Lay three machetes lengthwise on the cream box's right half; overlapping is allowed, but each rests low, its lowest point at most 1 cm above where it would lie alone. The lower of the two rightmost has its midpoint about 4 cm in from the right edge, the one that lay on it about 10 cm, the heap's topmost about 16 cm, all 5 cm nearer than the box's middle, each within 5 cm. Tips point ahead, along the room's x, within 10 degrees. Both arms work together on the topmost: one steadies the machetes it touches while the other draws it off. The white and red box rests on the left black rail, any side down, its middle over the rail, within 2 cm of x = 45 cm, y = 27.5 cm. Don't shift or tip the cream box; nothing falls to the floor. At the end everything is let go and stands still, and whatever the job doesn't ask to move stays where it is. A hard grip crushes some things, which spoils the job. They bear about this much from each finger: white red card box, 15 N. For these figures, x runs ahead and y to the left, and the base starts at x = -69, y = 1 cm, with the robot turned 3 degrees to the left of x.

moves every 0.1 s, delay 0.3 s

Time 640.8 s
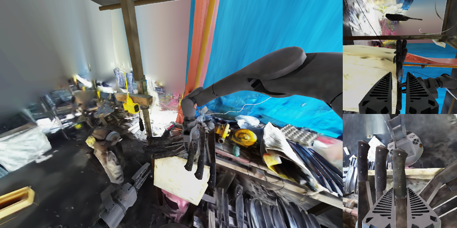C531 R537638356512598487407515533035e582517317 L471634332547506588502400506043e415580187 E500530

R497497501
R498498500500500500493
R498499499500500500491
R499499499500500500494
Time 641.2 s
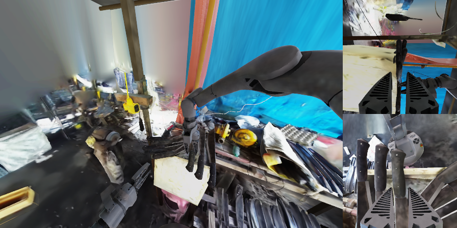C531 R537639356512598487407516533047e580516317 L471634332547506588502400506043e415580187 E500530

hold
hold
hold
R499494501500500500510
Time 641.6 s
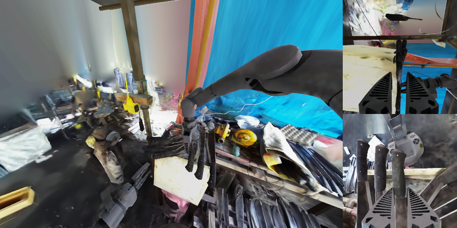C531 R537639356512598487407516533037e580515317 L471634332547506588502400506043e415580187 E500530

R499489502500500500510
R499479503500500501507
R498472503
R503463502499499506500
R508458501499499510500e524475487
R511459501499499511500e526477485
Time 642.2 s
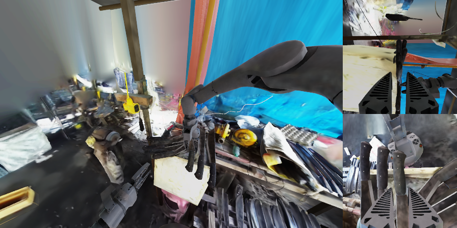C531 R537632357511599487407515534046e583512315 L471634332547506588502400506043e415580187 E500530

R512464501499499510500
R509474500499499507500
R508481501499500505500
R504490500
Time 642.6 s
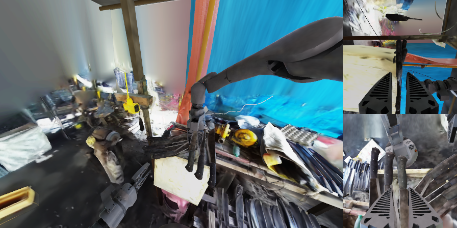C531 R540617357498599485405503532046e590505312 L471634332547506588502400506043e415580187 E500530

R503496501e499494498
Re497494499
R499498501
R498499500
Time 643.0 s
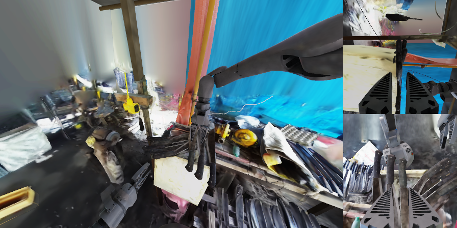C531 R542613357493598484406499533046e594504309 L471634332547506588502400506043e415580187 E500530

hold
hold
hold
hold
